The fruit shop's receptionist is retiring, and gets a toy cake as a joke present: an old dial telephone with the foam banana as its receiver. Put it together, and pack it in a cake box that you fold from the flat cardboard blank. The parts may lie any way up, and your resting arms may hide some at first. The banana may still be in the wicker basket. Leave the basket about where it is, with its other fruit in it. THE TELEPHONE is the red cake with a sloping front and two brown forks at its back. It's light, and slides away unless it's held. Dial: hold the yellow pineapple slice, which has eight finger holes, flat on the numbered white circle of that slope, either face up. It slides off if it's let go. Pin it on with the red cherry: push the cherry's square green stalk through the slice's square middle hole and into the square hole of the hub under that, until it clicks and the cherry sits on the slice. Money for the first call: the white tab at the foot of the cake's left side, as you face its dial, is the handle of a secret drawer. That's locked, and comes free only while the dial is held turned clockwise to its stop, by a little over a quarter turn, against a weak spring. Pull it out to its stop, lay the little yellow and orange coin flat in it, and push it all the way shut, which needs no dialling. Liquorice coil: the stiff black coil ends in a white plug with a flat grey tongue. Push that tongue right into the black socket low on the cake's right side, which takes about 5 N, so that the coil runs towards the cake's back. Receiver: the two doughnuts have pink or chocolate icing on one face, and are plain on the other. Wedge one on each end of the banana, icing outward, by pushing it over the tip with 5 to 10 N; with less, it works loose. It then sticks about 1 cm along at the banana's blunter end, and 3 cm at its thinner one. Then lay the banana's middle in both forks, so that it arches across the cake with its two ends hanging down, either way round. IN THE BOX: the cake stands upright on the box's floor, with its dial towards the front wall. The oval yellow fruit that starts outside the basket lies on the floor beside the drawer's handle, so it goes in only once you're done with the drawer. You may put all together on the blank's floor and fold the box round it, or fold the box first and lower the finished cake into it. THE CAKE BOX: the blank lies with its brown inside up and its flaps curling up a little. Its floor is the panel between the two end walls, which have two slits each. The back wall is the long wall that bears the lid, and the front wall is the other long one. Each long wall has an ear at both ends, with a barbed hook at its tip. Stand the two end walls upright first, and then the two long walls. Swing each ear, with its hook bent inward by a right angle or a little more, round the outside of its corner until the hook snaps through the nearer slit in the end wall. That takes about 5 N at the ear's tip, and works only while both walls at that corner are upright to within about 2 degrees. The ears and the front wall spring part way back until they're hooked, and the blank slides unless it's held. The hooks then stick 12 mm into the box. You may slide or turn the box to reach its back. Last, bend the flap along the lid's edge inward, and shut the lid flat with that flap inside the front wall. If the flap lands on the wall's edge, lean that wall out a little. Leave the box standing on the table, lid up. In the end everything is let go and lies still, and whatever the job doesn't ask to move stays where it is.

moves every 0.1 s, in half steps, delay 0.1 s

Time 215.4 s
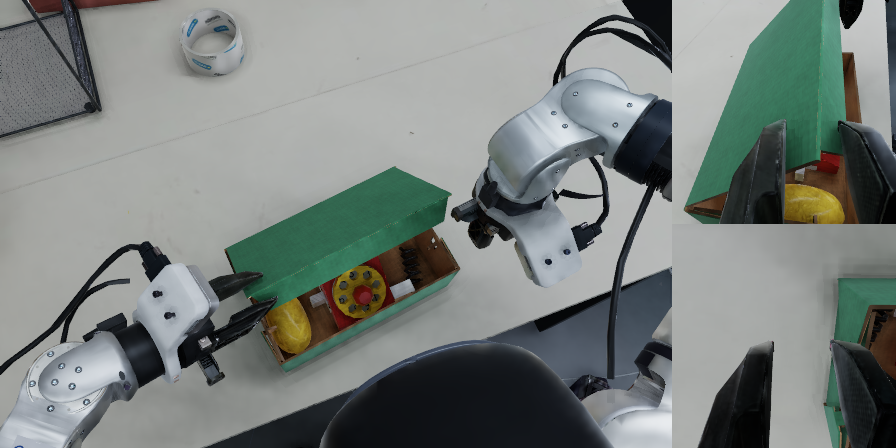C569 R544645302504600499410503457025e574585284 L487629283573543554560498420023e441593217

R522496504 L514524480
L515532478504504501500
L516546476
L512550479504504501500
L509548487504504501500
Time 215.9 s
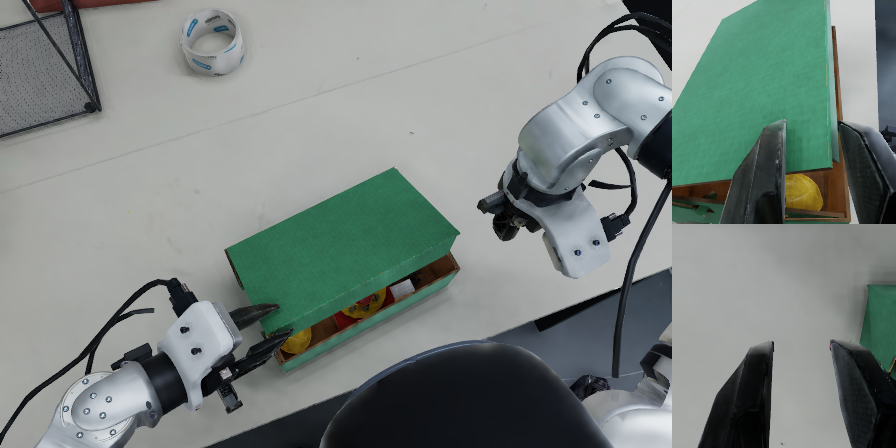C569 R549644303504600499410503456025e576585283 L490638278574544552558498419023e441595217

L505544491
L501538496
L499534497504502501500
L498530499
L496528499
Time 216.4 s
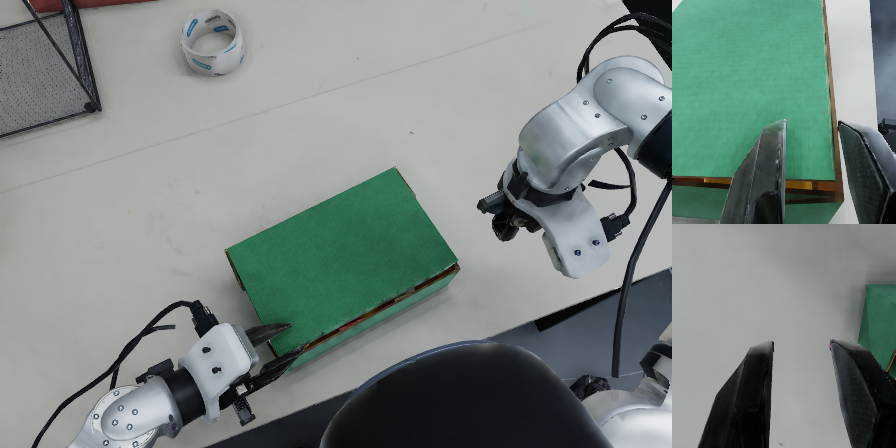C569 R549645303503600498410502456025e576585283 L492649275575544550556499417023e440600220

L496516499
L496506500
L494486500
L491470496
L473460487
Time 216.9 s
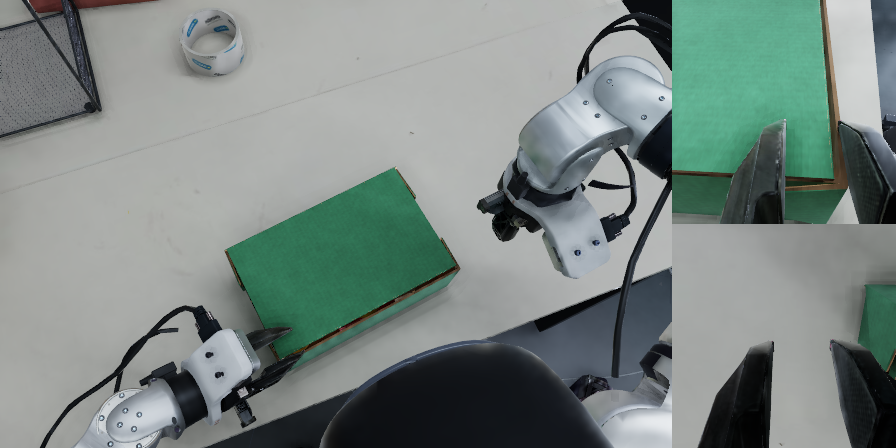C569 R549645303503600498410502456025e576585283 L491651275574545549555500417023e440601221

L465450484
L465454486506500496500
L471458491508500497500
L472464496508500497500
L475468499507498498500
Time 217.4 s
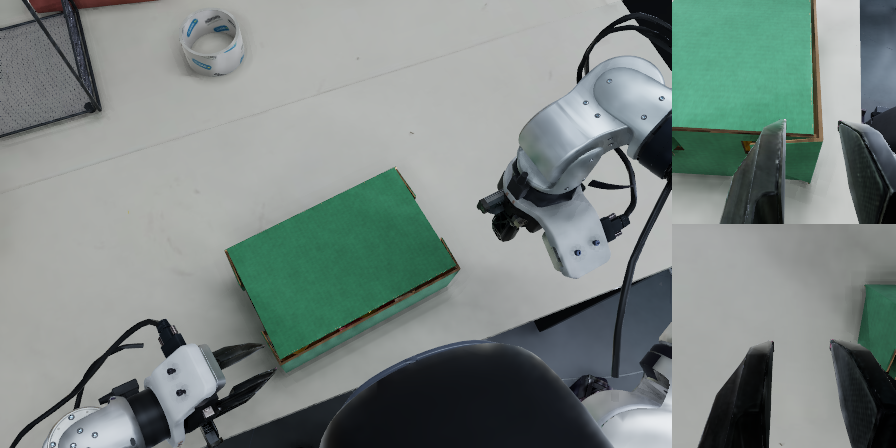C569 R549645303503600498410502456025e576585283 L484646270574547548555498416023e441595214

L478472500507498498500
L480474501507498498500
L482476502509498499500
L481476504509498499500
L484476502509498499500
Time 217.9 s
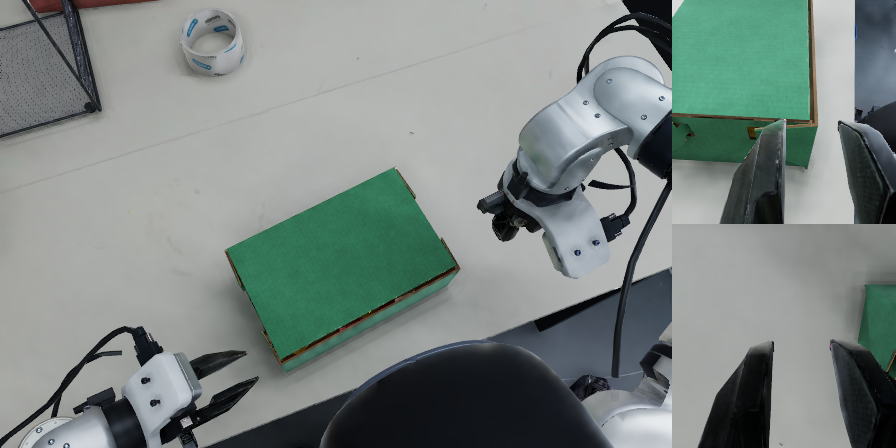C569 R549645303503600498410502456025e576585283 L481643267575547547555497416023e442593212

L483478504507498498500
L487482506507498498500
L493484508509498499500
L495484509509498499500
L495486509506498500500
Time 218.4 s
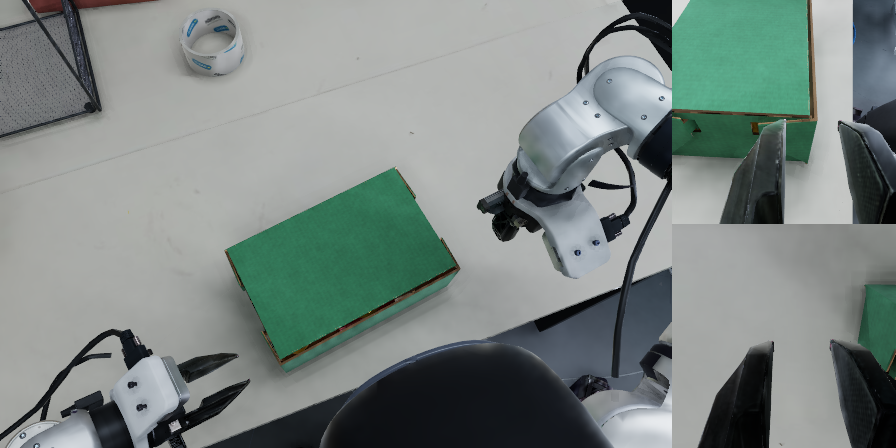C569 R549645303503600498410502456025e576585283 L479642267575546547554497416023e443592211

L495486509506498500500
L495488509506496500500
L495490507506498500500
L498492506
L499494504
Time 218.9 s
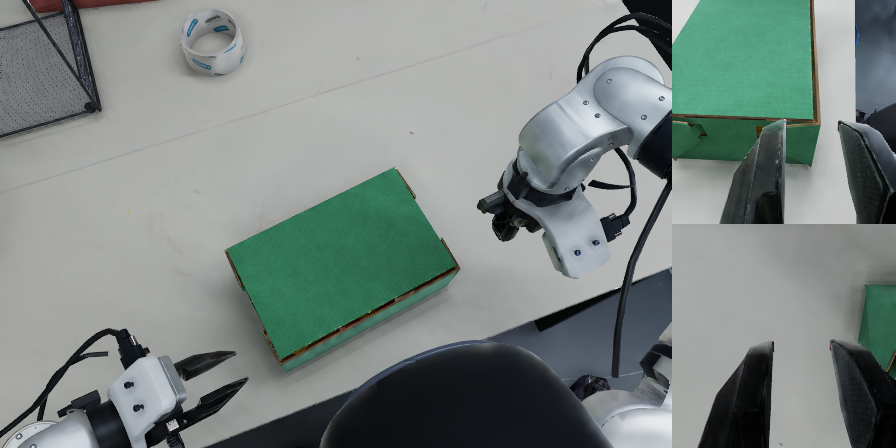C569 R549645303503600498410502456025e576585283 L479641267575545548555499416023e443592211

hold
hold
hold
hold
hold
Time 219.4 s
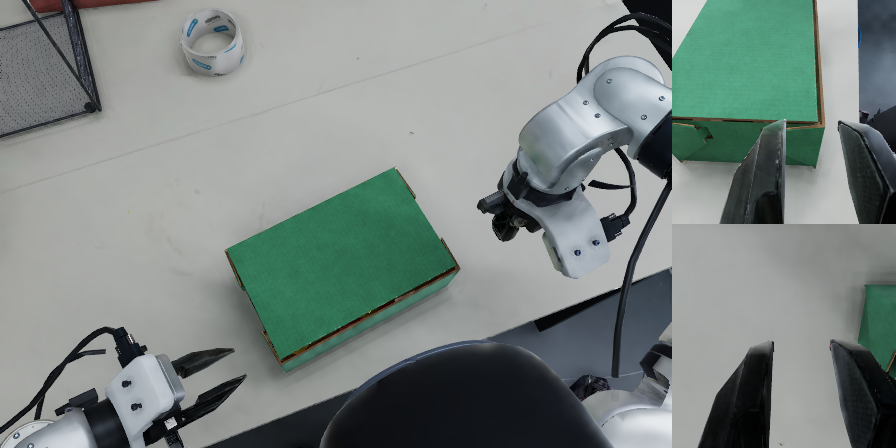C569 R549645303503600498410502456025e576585283 L479640268575545549555500416023e443592211

hold
hold
hold
hold
hold
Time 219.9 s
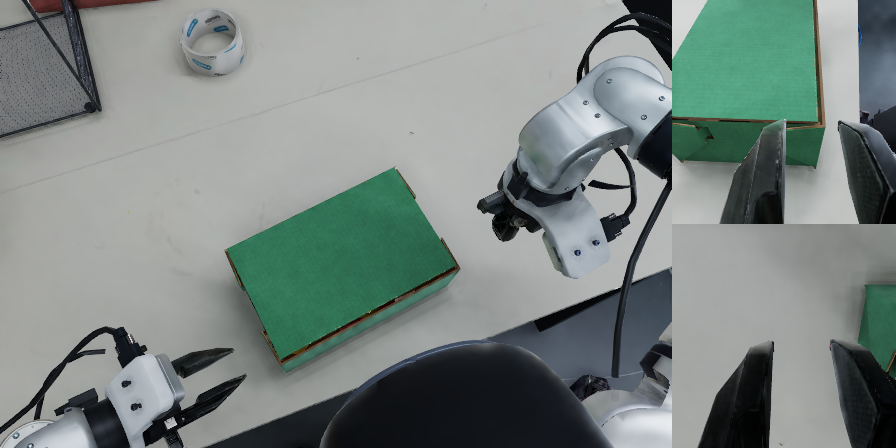C569 R549645303503600498410502456025e576585283 L478640268575545549555500416023e443592211

hold
hold
hold
hold
hold
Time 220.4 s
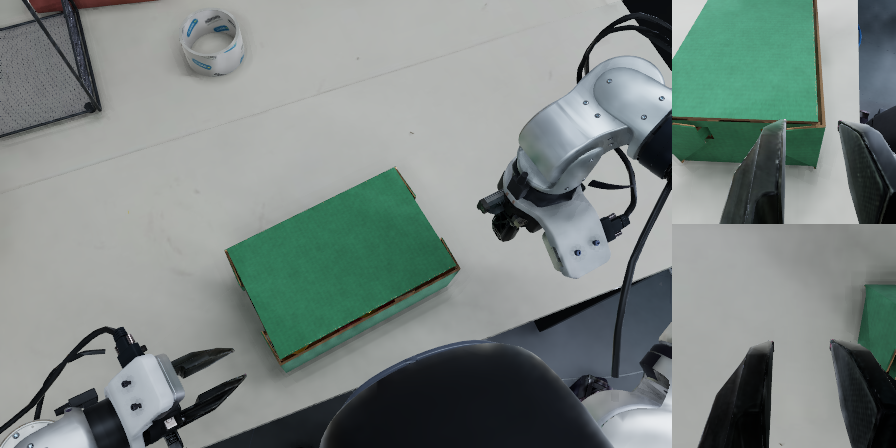C569 R549645303503600498410502456025e576585283 L478640268575545549555500416023e443592211

done
